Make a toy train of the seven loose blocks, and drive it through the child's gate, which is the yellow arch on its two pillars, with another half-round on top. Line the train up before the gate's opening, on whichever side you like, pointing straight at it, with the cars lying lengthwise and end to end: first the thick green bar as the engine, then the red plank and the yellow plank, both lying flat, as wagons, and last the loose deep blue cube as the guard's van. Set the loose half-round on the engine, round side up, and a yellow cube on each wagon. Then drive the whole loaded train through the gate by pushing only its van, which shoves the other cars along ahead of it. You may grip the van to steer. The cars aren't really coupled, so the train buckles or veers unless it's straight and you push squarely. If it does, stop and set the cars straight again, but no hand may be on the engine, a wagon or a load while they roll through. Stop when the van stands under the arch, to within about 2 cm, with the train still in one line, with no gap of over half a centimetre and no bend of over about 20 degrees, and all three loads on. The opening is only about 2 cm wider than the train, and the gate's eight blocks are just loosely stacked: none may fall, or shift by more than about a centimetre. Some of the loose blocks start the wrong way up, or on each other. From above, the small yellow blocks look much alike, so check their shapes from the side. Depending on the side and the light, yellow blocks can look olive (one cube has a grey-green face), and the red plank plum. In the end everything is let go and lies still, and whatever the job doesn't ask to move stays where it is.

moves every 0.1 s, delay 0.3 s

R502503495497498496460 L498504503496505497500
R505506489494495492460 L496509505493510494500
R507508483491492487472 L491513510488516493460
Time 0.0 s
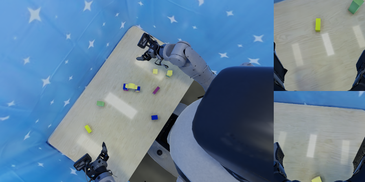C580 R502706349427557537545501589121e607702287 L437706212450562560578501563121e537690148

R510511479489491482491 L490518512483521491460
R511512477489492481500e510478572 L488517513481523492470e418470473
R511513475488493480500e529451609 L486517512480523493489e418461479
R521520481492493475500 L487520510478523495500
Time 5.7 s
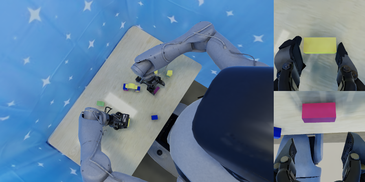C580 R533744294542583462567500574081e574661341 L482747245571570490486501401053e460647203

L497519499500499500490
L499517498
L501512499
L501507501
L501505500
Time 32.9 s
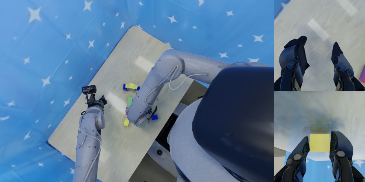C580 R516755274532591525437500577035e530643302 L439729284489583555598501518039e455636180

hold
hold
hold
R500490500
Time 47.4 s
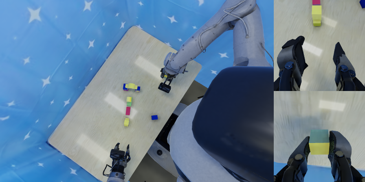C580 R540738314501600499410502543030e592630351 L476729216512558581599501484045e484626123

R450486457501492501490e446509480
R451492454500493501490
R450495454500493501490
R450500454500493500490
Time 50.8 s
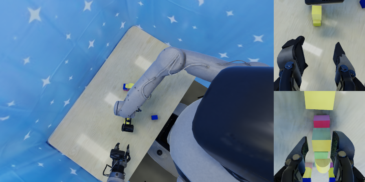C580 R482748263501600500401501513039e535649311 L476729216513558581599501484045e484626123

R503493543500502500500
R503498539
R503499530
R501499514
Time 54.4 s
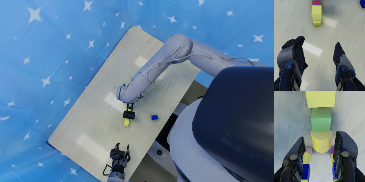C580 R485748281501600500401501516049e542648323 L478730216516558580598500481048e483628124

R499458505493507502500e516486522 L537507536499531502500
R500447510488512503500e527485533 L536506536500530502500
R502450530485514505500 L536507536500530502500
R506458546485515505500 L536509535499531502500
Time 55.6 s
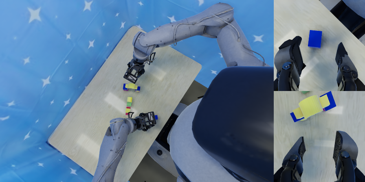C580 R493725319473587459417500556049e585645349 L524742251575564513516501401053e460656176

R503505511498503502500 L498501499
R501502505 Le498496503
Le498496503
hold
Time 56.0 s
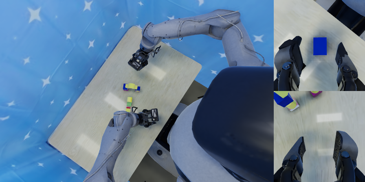C580 R496731330464582456424501564049e592649349 L525743252575565508511500401053e460655186

hold
hold
hold
hold
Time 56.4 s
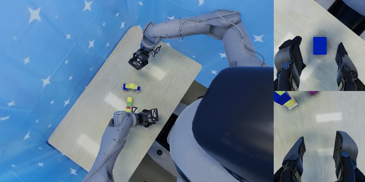C580 R495731330464582456424501565049e593649349 L525743252575565509511500401053e460655187

L500508501
L500516501
L500521499
L500520498e502502515
L500517499e501499515
L498514498
L499509499500500500465
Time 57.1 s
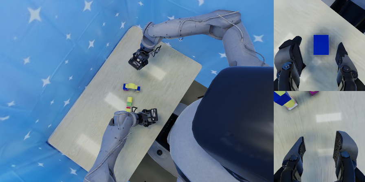C580 R495731330464582456424501565049e593649349 L526750253576564509512501401053e461657189

L500505499500500500465
L500502499500500500477e499496505
L500501500500500501490e499496505
L498490499500500501490
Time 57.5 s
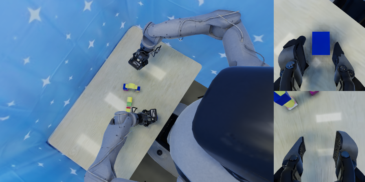C580 R495731330464582456424501565049e593649349 L525753252576565509511500401029e461657192

L499479499500499500490
L490465498501487500490
L482457495501477500490
L471458486500472500490
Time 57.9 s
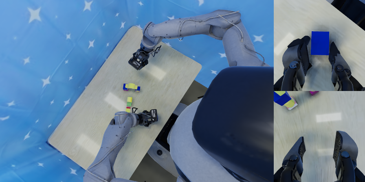C580 R495731330464582456424501565049e593649349 L525750252576565509512500401029e460653188

L464462483500471500490
L458471479500470500490
L455477478501470500490
L453489475500470500490
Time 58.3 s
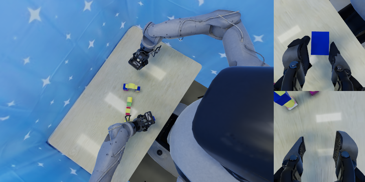C580 R495731330464582456424501565049e593649349 L514734247567565536547500412029e459643165

L451498474499470500490
L455514475499470499490
L460525477500470499490
L471536479499472499490
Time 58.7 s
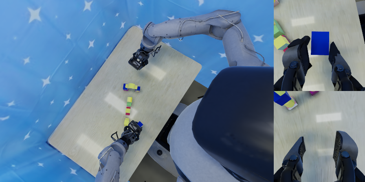C580 R495731330464582456424501565049e593649349 L493728239545565561580501440029e466636142

L480540484499475499490
L492533490499483498490
L498524493499489498490e501514502
L500511498499494499490e502509499
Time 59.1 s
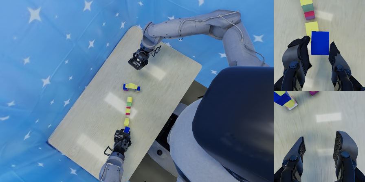C580 R495731330464582456424501565049e593649349 L478740232516564575597502477029e471636136

L501504499
hold
hold
hold
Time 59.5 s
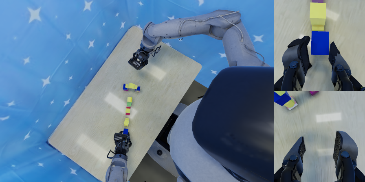C580 R495731330464582456424501565049e593649349 L477746230510565575599501486029e471640137

L500508504500498500490
L501516508500497500490
L502516504500498499505
L500512500
L499508503
L502504509
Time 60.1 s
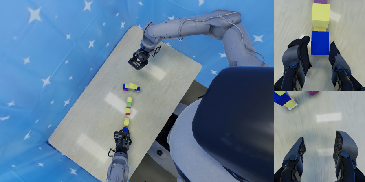C580 R495731330464582456424501565049e593649349 L477750232508565576599501489029e470643139

L503502511
L501500512
L501500512
L501500512
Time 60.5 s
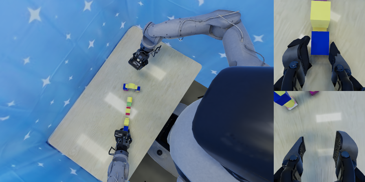C580 R495731330464582456424501565049e593649349 L477753235508565576599500490030e469645142

L501499513
L501499514
L501499517
L502499519
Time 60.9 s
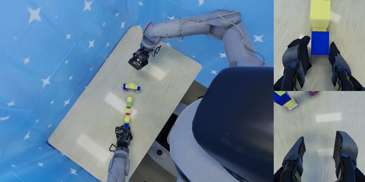C580 R495731330464582456424501565049e593649349 L478753239508565575599500490030e468647145

L501499520
L501499519
L501499519e500509507
L501499519e500510507
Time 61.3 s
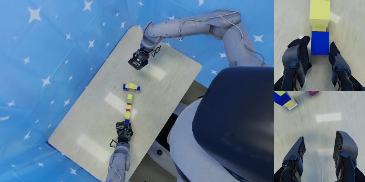C580 R495731330464582456424501565049e593649349 L479753246508565575599500490030e466650148

L503500519
L503500518
L502500518
L501500518
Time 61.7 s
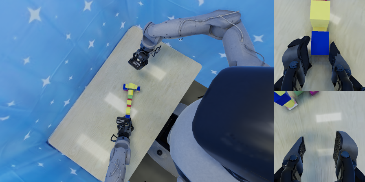C580 R495731330464582456424501565049e593649349 L480753253508565575599500490030e466653152

L501499519
L501499520
L501499520
L501499519
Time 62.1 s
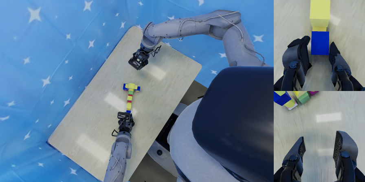C580 R495731330464582456424501565049e593649349 L482753260508565575599500490030e465655156

L502499519
L502499519
L501499519e502510510
L501499519e502510509
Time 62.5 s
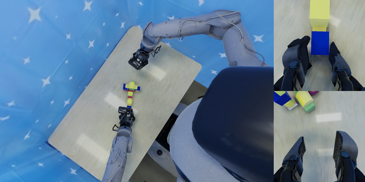C580 R495731330464582456424501565049e593649349 L483753268508565575599500490030e464658161

L502500518
L503500518
L502500518
L502500519
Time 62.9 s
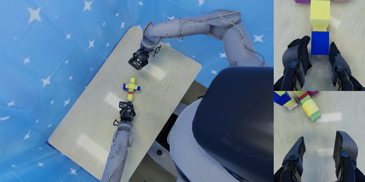C580 R495731330464582456424501565049e593649349 L484752275508565576599500490030e465661166

L501499520
L501499519
L501499519
L501499519
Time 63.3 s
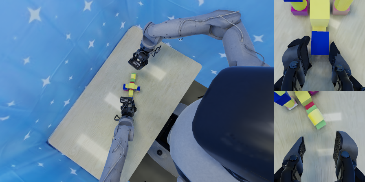C580 R495731330464582456424501565049e593649349 L485753282508565575599500490030e465664172

L501499519
L501499519
L500500511
L499500504e503505500
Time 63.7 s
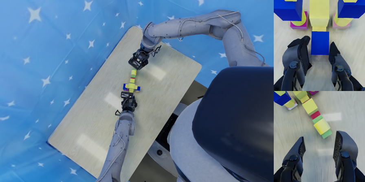C580 R495731330464582456424501565049e593649349 L486753289508565575599500490030e465666177

L498501501500500501514e503504498
L499501500500500500507
hold
hold
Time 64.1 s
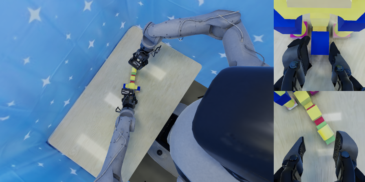C580 R495731330464582456424501565049e593649349 L487753293508565576599501489033e466667179

hold
hold
hold
L499500492
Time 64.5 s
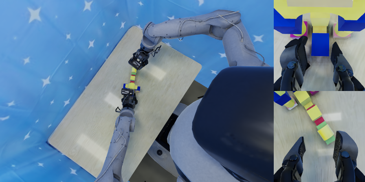C580 R495731330464582456424501565049e593649349 L486753292508565576599500490037e466667178

L498500485
L498501483
L500501485
L504501491500500500464
L507501496500500500464
L506501499500500500477
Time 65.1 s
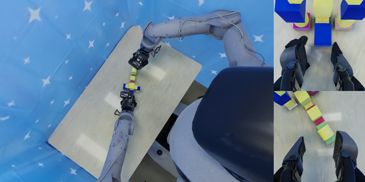C580 R495731330464582456424501565049e593649349 L485752287507565576599501490037e466666175

L503501499
L502501499
L503501499
L502501499
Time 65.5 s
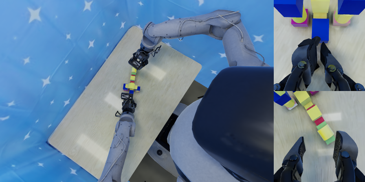C580 R495731330464582456424501565049e593649349 L486753286507565576600501490000e466666174

L502501499
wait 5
L501500504
L502500509
L502499512
L500499512
L499498513
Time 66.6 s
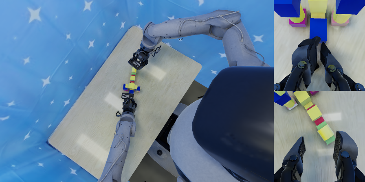C580 R495731330464582456424501565049e593649349 L487753287507565575599501490000e466667175

L498498513
L499498513
L499498512
L497495497
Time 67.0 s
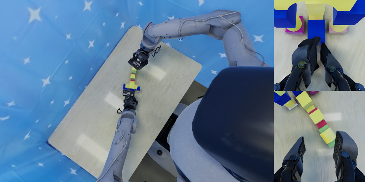C580 R495731330464582456424501565049e593649349 L488753291507565575599501490000e467668178

L494492482
L492477476504500499540
L493463478509500499540
L492453483512499499540e501486459
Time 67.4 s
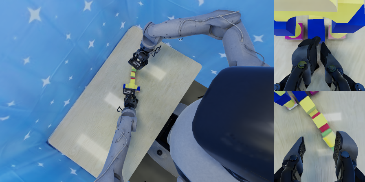C580 R495731330464582456424501565049e593649349 L488752290507565576599501490000e466667176

L493450487512499499540e504487461
L494460491509499499528
L495472494507500500514
L497485498504500500500
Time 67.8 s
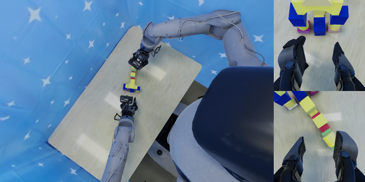C580 R495731330464582456424501565049e593649349 L486735283509553584599500490056e465661163

L497495500
L499498501
L498498501
L498498501
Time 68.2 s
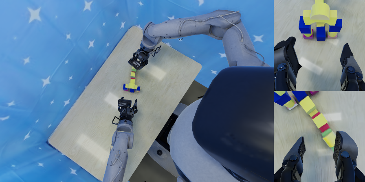C580 R495731330464582456424501565049e593649349 L485728281509548587599500489070e466658157

L498499501
hold
hold
hold
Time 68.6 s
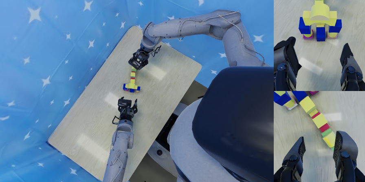C580 R495731330464582456424501565049e593649349 L485728281509548587599500489070e466658157

hold
hold
hold
hold
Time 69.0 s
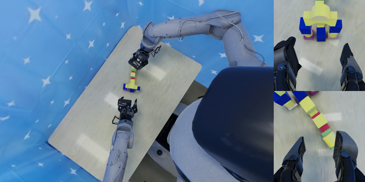C580 R495731330464582456424501565049e593649349 L485728281509548587599500490070e466658157

hold
hold
hold
hold
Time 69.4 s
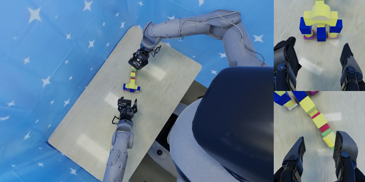C580 R495731330464582456424501565049e593649349 L485728281509548587599500490070e466658157

done
